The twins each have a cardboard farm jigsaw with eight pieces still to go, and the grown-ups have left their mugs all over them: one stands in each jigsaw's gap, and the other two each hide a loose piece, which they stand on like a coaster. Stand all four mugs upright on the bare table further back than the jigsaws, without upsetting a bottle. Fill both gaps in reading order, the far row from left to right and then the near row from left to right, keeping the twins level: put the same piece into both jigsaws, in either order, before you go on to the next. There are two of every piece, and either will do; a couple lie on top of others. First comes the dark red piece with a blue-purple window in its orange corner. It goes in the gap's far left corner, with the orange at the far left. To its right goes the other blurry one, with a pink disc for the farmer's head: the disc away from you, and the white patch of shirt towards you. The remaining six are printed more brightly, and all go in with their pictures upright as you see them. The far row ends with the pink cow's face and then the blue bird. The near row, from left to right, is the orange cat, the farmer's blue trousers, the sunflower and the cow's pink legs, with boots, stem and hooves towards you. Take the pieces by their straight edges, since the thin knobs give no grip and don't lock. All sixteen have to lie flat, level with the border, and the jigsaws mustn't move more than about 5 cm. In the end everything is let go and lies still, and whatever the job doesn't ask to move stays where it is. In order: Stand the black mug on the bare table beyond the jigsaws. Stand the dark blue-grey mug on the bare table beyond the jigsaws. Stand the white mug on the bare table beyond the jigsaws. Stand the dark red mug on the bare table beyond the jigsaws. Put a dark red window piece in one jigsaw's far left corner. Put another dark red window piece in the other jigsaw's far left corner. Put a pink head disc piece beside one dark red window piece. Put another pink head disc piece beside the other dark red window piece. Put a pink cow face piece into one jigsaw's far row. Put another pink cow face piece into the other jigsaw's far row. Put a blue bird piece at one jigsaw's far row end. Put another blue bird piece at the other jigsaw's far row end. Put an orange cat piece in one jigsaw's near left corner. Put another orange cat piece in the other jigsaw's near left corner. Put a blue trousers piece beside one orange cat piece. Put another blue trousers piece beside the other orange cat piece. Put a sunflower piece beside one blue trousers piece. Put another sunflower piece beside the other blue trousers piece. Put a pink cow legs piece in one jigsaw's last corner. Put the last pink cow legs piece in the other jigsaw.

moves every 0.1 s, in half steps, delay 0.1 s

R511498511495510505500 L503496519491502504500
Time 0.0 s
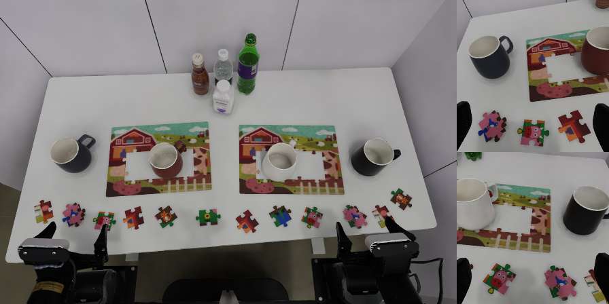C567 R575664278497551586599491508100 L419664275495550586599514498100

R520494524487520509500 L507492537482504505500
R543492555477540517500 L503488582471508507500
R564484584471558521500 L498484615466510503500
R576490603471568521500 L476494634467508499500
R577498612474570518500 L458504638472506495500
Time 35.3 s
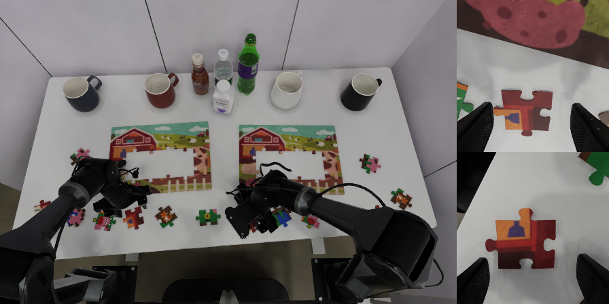C567 R516708288486599491440499580070 L433708291506599485594500534062

R503506490 L496504493
R502506492 L497502495
R502504494 L499502498
R503504497
hold
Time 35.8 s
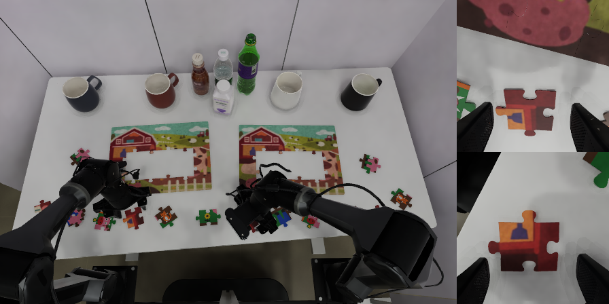C567 R516709288487599490440500580070 L433708290504599484594501533062

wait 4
R502504501502504499500 L498504499499500498500
R506508502507506496500 L497510497
R506514500507506496500 L496516499
R503516505507506498500 L498522499499500496500
R500514506 L499520502
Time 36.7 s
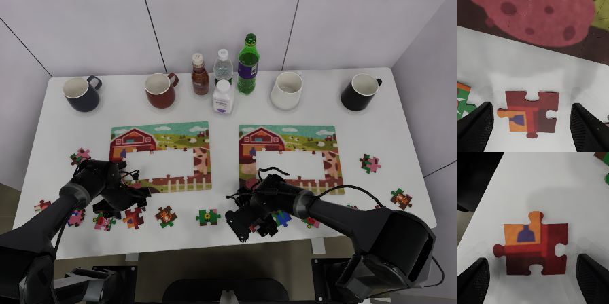C567 R517711286488599491441500581070 L432709290504599484595501533062

R500512506 L502516501
R501506504 L504508501
R501504504 L504506501
R501504504 L504504499
R501504504 L502504499
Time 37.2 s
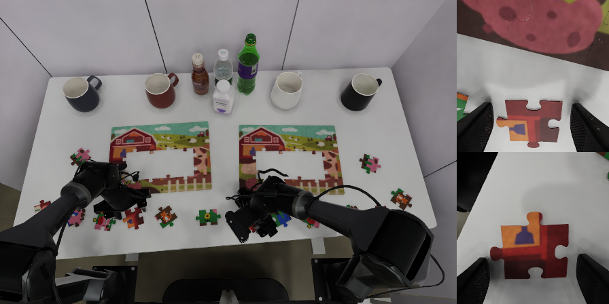C567 R516712287488599492442500582070 L432711290505599484595500533062

R501504504 L502504499
R501504504 L502502499
R501504504 L502504499
R501504504 L502504499
R501504504 L502502499
R501504504 L502502499
R501504504 L502504499
R501504504 L502504499
R501504504 L502502499
R501504504502500499471 L502504499499500498473
R501504504502500499471 L502504499499500498473
R500504506502500501484 L504504499499500498485
R500502506502500501492 L504502501500500500492
R500502506502500501493 L504502501500500500492
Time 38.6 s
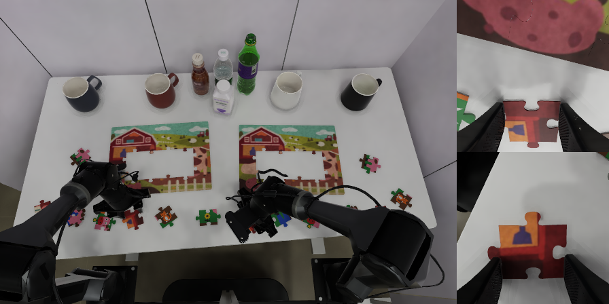C567 R517712286488599492442500582049 L432711290505599484595500533043

R501502504502500501493 L502504501500500500492
R501492504 L502494501
R501480504 L502486501
R506464522499528496490 L504468516503518497490
R514448541498556493490 L504450530505538495490
R521450562494588492490 L506454553510568492490
R527462569492606490490 L506466564513588491490
R530474574492614490490 L504482569512600493490
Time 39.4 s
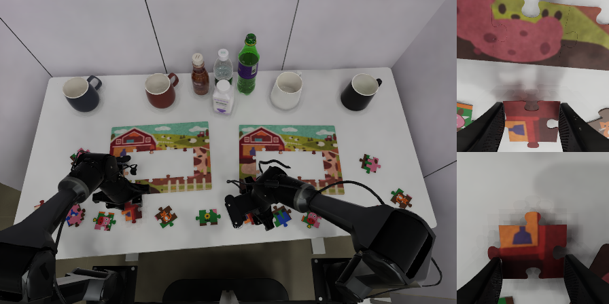C567 R519707296490599496478502597049 L433706297506599488600494505043

R530482572492616490490 L503490571512604495490
R530486572492616490490 L503490571511604497490
R530486572492618490490 L503490573511604497490
R530486574494618490490 L503490573511604499490
R532484573496618491490 L501490573511606499490
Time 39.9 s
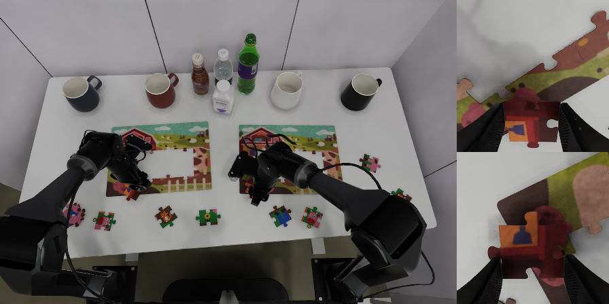C567 R524707310495600498549504587049 L434706312505600492583491444043

R532484573498618493490 L501490573510606501490
R532484573498618493490 L501488573510606503490
R529492570500610494490 L501498565507594504490
R528500566502602494490 L502510554507584504490
R519508545501572496490 L501518535503558503490
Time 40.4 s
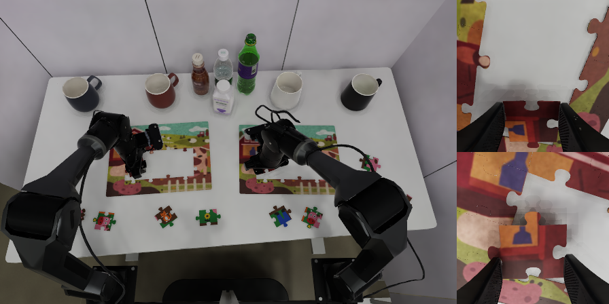C567 R530708325500600500597500526049 L435706327503600496527495404043

R510512525499544498490 L499520525503536503490
R501506513500518500490 L499512518505516504490
R496500507500508500490 L498504514505508504490
R496496505 L498504514505506504490
R498496506 L499502510
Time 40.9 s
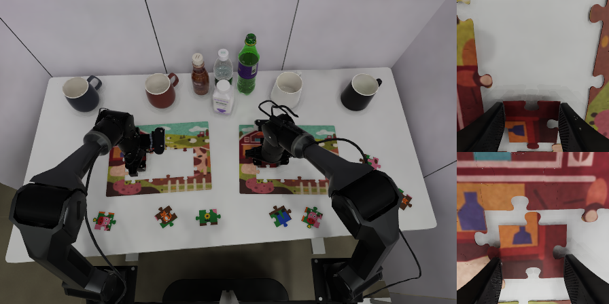C567 R532711329502600499600498500049 L435710329502600496509496400043

R499496504 L499502510
R499496504 L500502508
R499494504 L500502508
R499494504 L500502508
R499496502 L500500506
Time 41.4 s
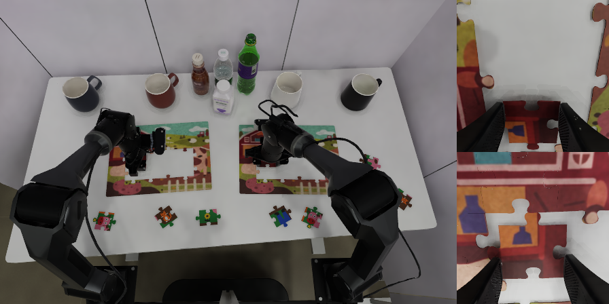C567 R532711329502600500600498500049 L435710330501600496507496400043

R502496499 L500500506
R502496499 L499500504
R501496498
R500496500
hold
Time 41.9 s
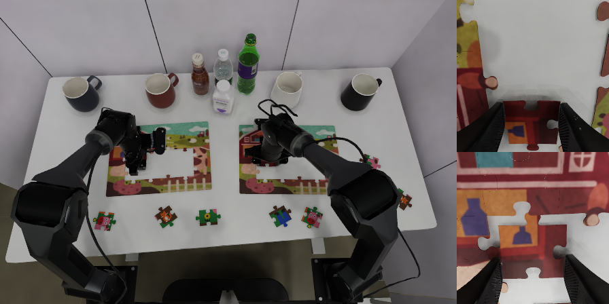C567 R532711330502600500600498500049 L435710331500600497506497400043

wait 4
R498500499 L496500501
R496500501 L491500502
R493500502502498501490 L486502505
R493502504 L481502507
R490504506502496501490 L478502511
R490502508 L481502509
R490502508 L485500510500498500490
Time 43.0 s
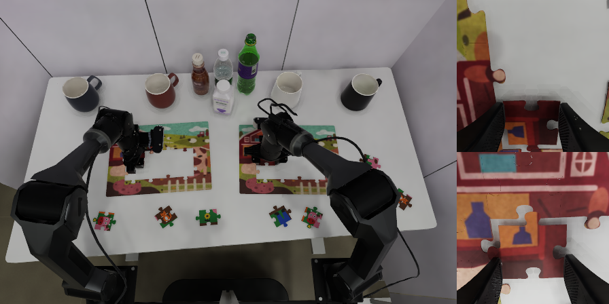C567 R531711330502600500600498500049 L433710333500600498505498400043

R492502506 L488500505
R493502502 L491498504
R496502501 L494500500
R496502499 L494500498
R497502497 L495498496
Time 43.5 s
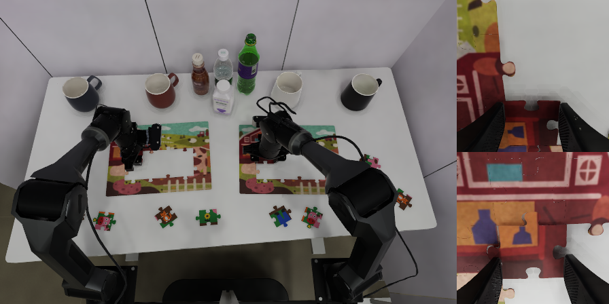C567 R530710332501600501600499500049 L432710334501600499505499400043

R497502497 L495498496
L495498496
L497500495
L499500496
hold
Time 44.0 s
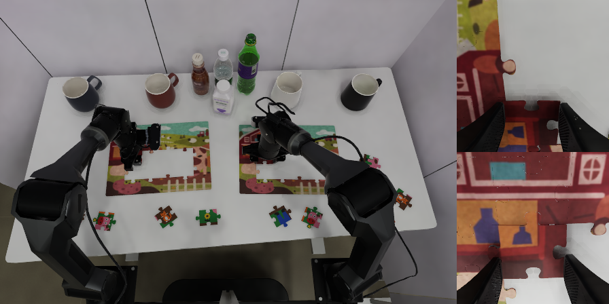C567 R530711331502600501600498501049 L431710335501600499506499400043

hold
R500502500502500501514 L501498498500500500514
R500502500501500502514 L501500498500500500513
R500502500499500502510 L501500498500500500509
hold
hold
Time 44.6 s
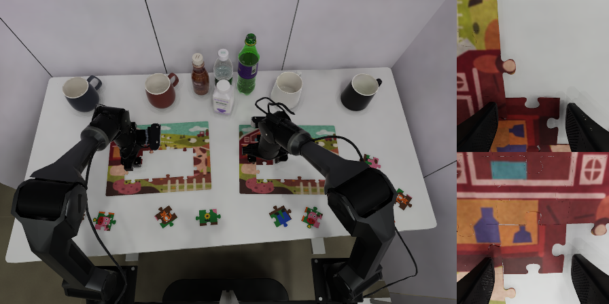C567 R530711331502600501600498502061 L431711335501600499506499400055

hold
R502490501 L501492498
R502478499 L501484498
R510450494502500501500 L492464492500494500500
R519424491 L485442488502486501500
R560434471505492504500 L453448468504460499500
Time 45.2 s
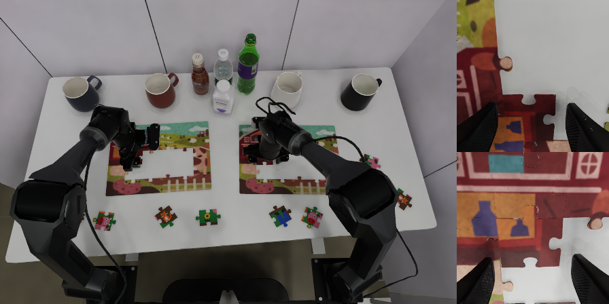C567 R531708330502600500600498502061 L431709333500600498507498400055

R598458452507488504500 L426464451506436500500
R627484435505484504500 L408484436506418500500
R632498434507484504500 L405496431508410500500
R629498438511484505500 L404498434513410499500
R627498437512482503500 L401498436513410499500
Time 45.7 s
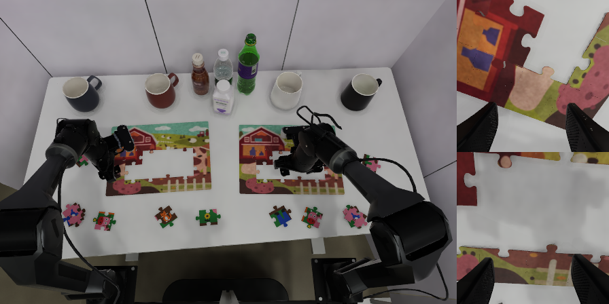C567 R556702317500600502599499512061 L412703319499600501556501417055

R627498437512482503500 L401498438513410499500
R629500436512482503500 L403498436513410497500
R629500436512482503500 L403500436514408495505
R629500436512480503500 L405500437514408493505
R627500435512480501500 L405500437516410494500
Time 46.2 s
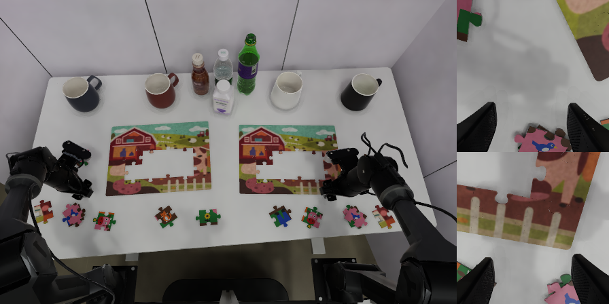C567 R580703303497600506598501521061 L393704305497600505592504461058

R629502436512480501500 L405498439516410494500
R629502436513480499500 L403500438516410494500
R631502436513478499500 L403500438516410494500
R603514449511482499500 L427512457514432495500
R578526465506486500500 L453524475509454496500
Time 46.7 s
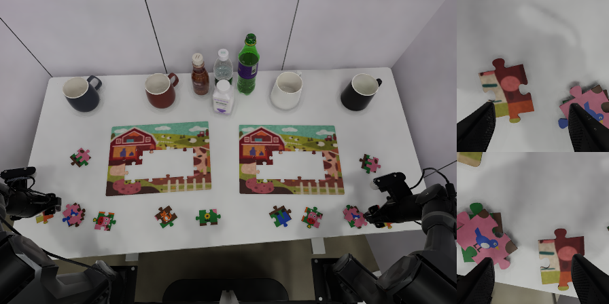C567 R609705287494599512594502534061 L372704288495599512596502527059

R547524488504492499500 L477526492507476498500
R530520498 L490520499505486497500
R517510505 L495510503504492499500
R511504505 L496504505502494499500
R505500504 L496502505
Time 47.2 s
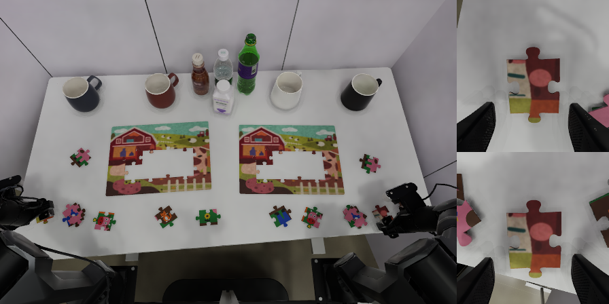C567 R614708285493599513593501538061 L370708286495599513593500536059

R505500504 L498502506
R505500504 L498500506
R505500504 L496500505
R503500503 L496500505
R503498503 L497498503
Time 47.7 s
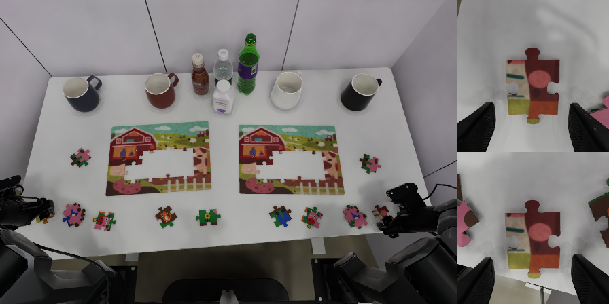C567 R614708286493599514593501537061 L370708287496599513593499537059

R503498503 L497498503
L497498503
L498498501
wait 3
R498504501501500498500 L499504502
R498510501499498496500 L501508504
R496516501499496496500 L503516503
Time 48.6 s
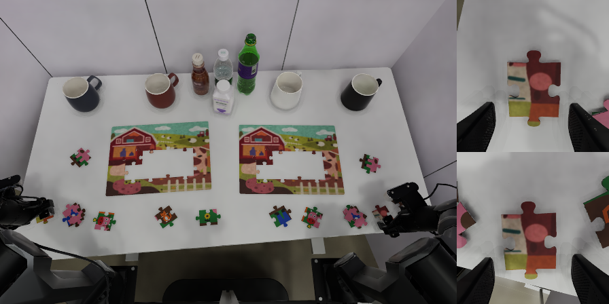C567 R615708286494599515593500537061 L369708287495599514593499538059

R492524498 L503522503499500502500
R491522495 L506522500
R491520495 L511520499
R491512495 L511514497
R489510495 L509510496
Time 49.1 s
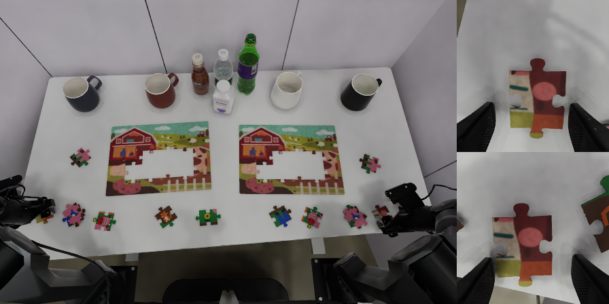C567 R616711287496599515593498537061 L368711288493599515592501539059

R488508497 L510508494
R488506497 L510508494
R488506497 L509506496
R489506495 L505504497
R491504495
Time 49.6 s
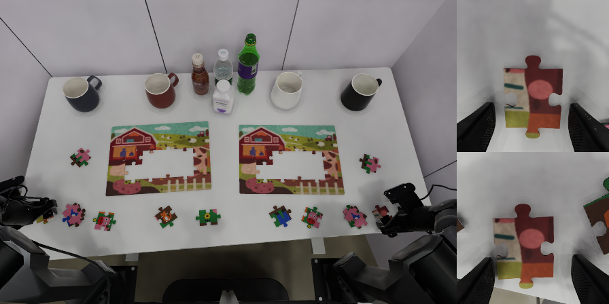C567 R616711287496599515593498537061 L369712288494599514592500538059

R493504496
R493504496
R493504496
R493504496
R493504496
R493504496
R493504496
R493504496
R493504496
R493498496
R493494496
R493484496
R495476496
R495482496
R498490499500502500500
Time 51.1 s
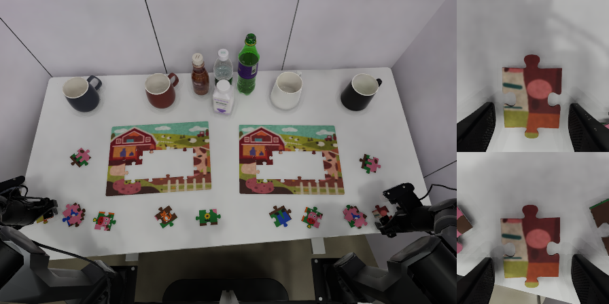C567 R614710286494599514592500539061 L370712288494599514592500538059

R504500501
R506506502
R506508502
R504510501
R504506501
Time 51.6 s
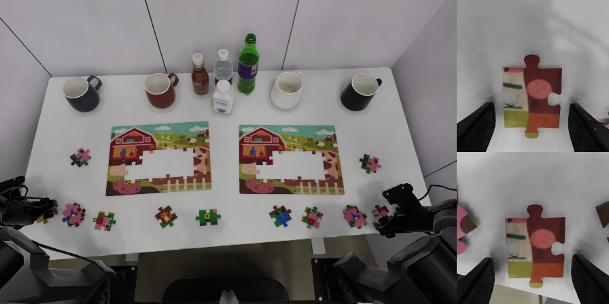C567 R614711286494599514592500538061 L370712288494599514592500538059

R504502501
R504502501
R504502501
R504502501
R504502501
R504502501
R504502501
R504502501
R504502501
R504502501
R504502501
R504502501
R504502501500502500473 L500500500500500500476
R504502501500502500473 L500500500500500500476
R506502502501502498485 L502500501501500498487
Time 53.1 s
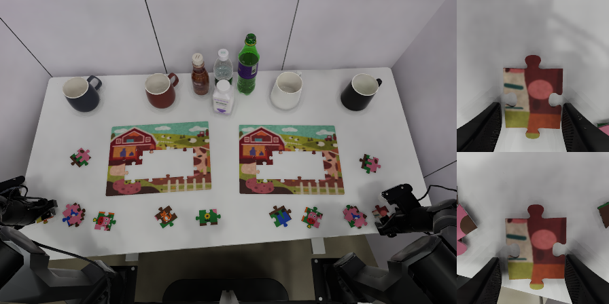C567 R613712286494599514592501538047 L369712288494599514592500538046

R506500502501502498493 L502500501501500498492
R506500502501502498493 L502500501501500498492
R506500502501502498492 L502500501501498498492
R506490502 L504486501
R506478502 L504474501
R478464519499488496490 L534458520499484496490
R451450536498474493490 L563446542499468496490
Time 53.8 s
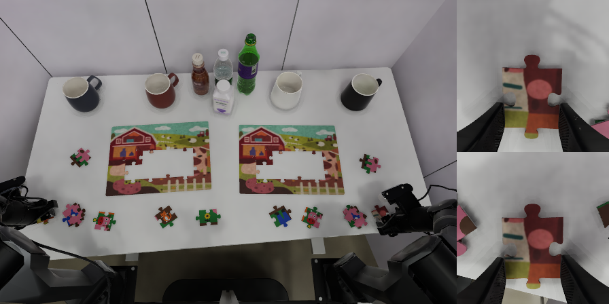C567 R613711286494599514592500538043 L371711287496599513592499539043

R414456557496456493490 L597454564499450496490
R390468570494446492490 L617470573497438495490
R380478575494442492490 L628480578495432495490
R380480577494442492490 L634486578495430495490
R380482577492440492490 L633484582497428497490
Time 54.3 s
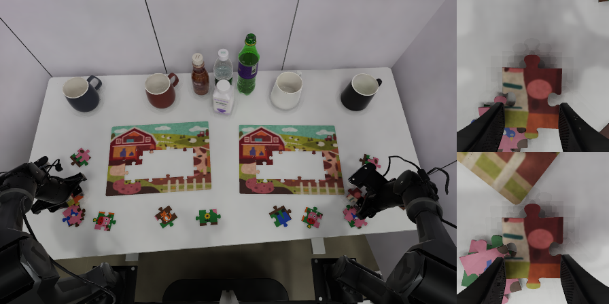C567 R594707300496599510574496567043 L394706300498600508574496567043

R380486577489440493490 L633488584497428497490
R380488577489440493490 L633488584495426496490
R380488575489440493490 L633490582494428498490
R380488575489440493490 L635490582494428498490
R380486575489438495490 L635490582494428498490
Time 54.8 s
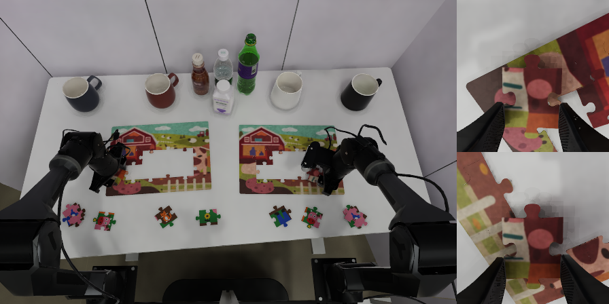C567 R568706318497600504538498592043 L424706317499600500534500594043

R390494568491442495490 L628496576496434499490
R403500561491444495490 L620502570496438499490
R439510535493462496490 L579512546496456499490
R469514516495478496490 L541520526498474499490
R493508502497490497490 L512514509500488500490
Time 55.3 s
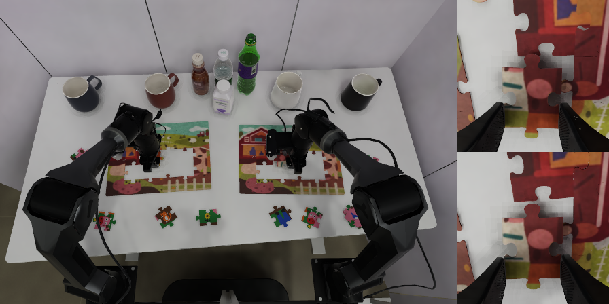C567 R547709331498600498505502600043 L447709330499600495496505600043

R500502500499494498490 L500506508502494501490
R500496500 L499502510
R501494498 L500500508
R501494498 L500500508
R501494498 L500500508
R501494498 L500500508
R501494498 L500500508
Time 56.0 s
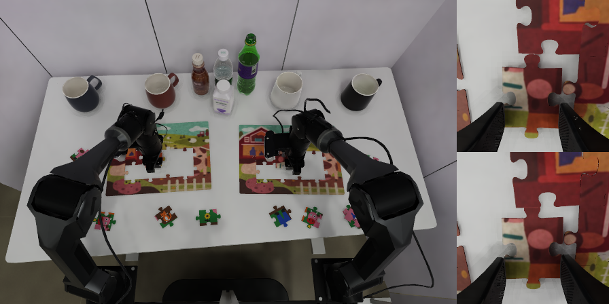C567 R547711331499600497502503600043 L448710330498600494493506600043

R501496498 L500500508
R501496498 L498500506
R500496500 L500500506
R502496501 L501500504
R502496499
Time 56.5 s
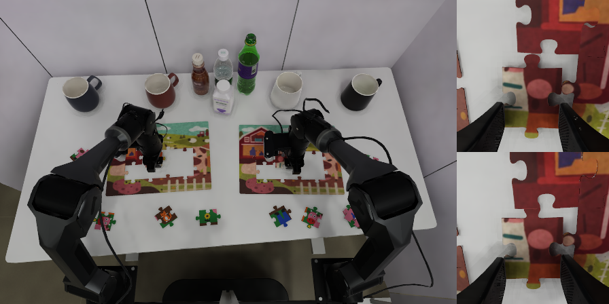C567 R547711332499600497501503600043 L448710330498600494492505600043

R502496499
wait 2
R500498500 L499500502
R499500502 L498500501
R495500503 L493500502
R492500506 L489500503500502500490
R490500508502502501490 L484502504
R487502511 L480502505500504500490
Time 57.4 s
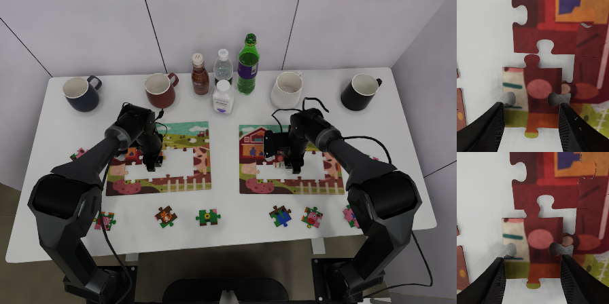C567 R546710332499600497501503600043 L448710331499600495492505600043

R491504512 L482502505
R492504512502504501490 L484502506
R496502507 L486502505
R496502505 L489502501498500499490
R496502505 L493502496
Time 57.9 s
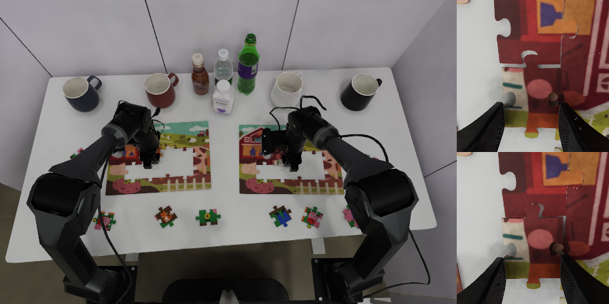C567 R545710334499600498501502600043 L446710334499600497494503600043

R497502503 L493502494
R498502501 L491502494
L493502494
L493502494
L493502494
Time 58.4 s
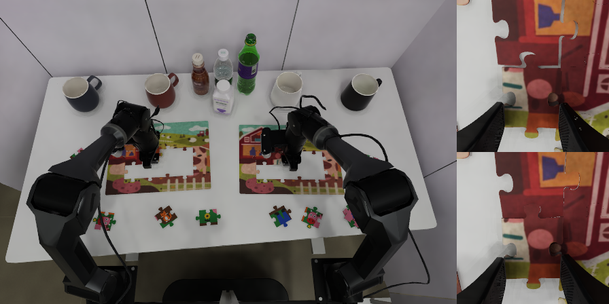C567 R545710334499600498502502600043 L445710334500600497494503600043

L495502495
L495502495
L498502493
L500502494
L501502496
L499502496
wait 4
R499500502502498501514 L501500498499500502514
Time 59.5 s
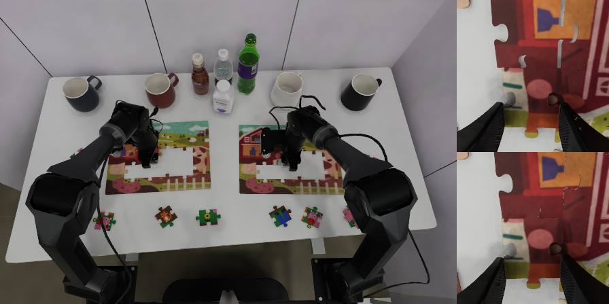C567 R545710334499600498502502600043 L445710334500600497494503600043

R499500502502498501514 L501500498499500502513
R500500500502500501509 L500498500500500500509
L502496507
L502496507
L502496507
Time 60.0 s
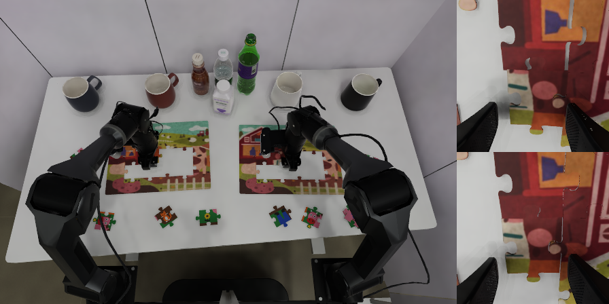C567 R545710334499600498502502600055 L444711332499600495494505600055

R501492496 L502486507
R501482496 L501476504
R501482496 L501478504
R500484500 L501480504
R500488500 L502480507
R500488500 L502480507
